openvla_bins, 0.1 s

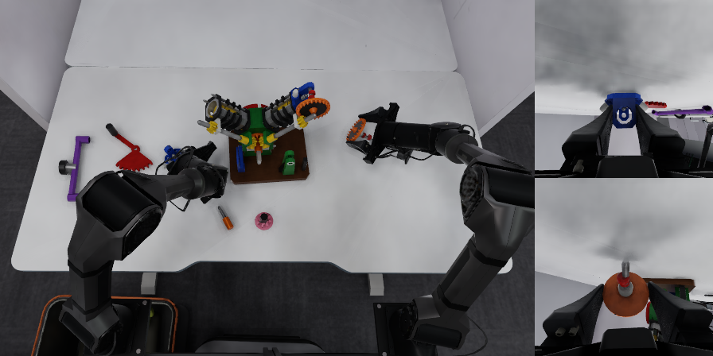R 236 -122 911, -62 -18 76, -46 87 -17, 71. L -227 -46 901, -52 -24 82, -72 64 -27, 32. Camera 849, 2 -39 -92

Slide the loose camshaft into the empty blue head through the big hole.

128 128 129 124 121 134 78 128 128 128 128 128 128 0
